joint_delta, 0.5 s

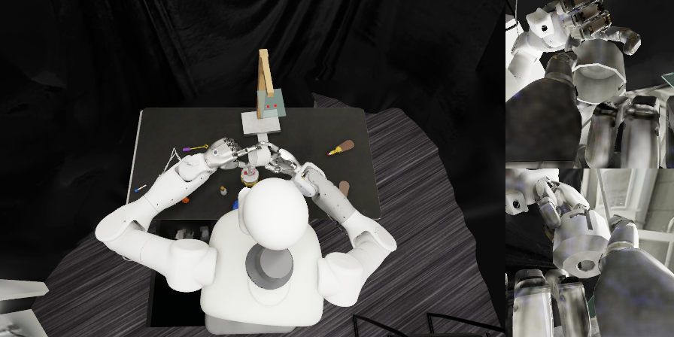R joints 35 -44 35 106 -34 9 7, 382 37 347, -31 87 39, -87 -43 26, 87, tips -54 -52 202, -52 -153 201, -17 -80 100, 3 -81 93, 21 -87 83. L joints 27 -62 48 114 -112 -34 23, 389 67 364, 30 -87 -39, 39 -26 88, 69, tips -44 65 201, -45 149 201, -13 80 100, 8 81 93, 26 87 83. Camera 1 43 1275, 35 2 -94, 9 -100 1

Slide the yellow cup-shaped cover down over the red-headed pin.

R492491500492497510515503 L500500500500500500500455
